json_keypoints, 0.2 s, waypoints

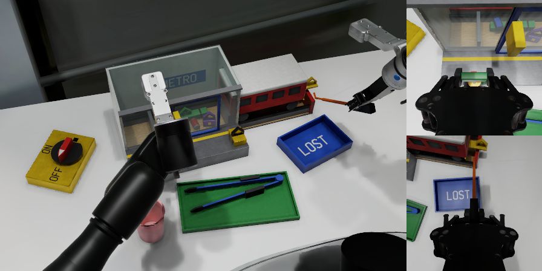R 508 -338 172, 40 9 -91, 22 -98 0, 15. L 550 96 110, 65 3 -76, 4 -100 0, 34. Camera -133 180 951, 63 -16 -76, -25 -97 0
{"right": {"points": [460.8, -348.3, 281.2, 504.4, -320.6, 171.5, 512.1, -354.5, 171.6]}, "left": {"points": [472.2, 92.9, 201.4, 550.7, 69.6, 109.7, 548.5, 123.4, 109.9]}}

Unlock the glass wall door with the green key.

{"right": {"points": [438.0, -324.2, 282.7, 483.7, -302.5, 173.5, 488.7, -321.8, 173.5]}, "left": {"points": [472.5, 92.9, 201.3, 550.4, 86.5, 109.7, 549.5, 106.5, 109.8]}}
